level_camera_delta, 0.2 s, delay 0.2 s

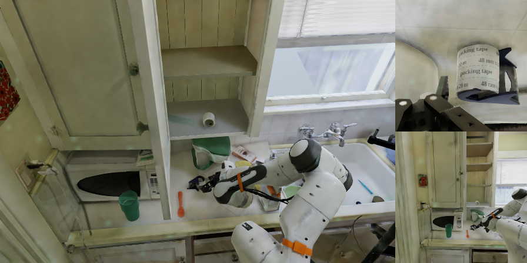R 37 1024 871, -59 67 45, -61 0 -80, 80. Camera 1077, 0 61 79, 100 0 0

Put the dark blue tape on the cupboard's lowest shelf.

R484526516499502500499
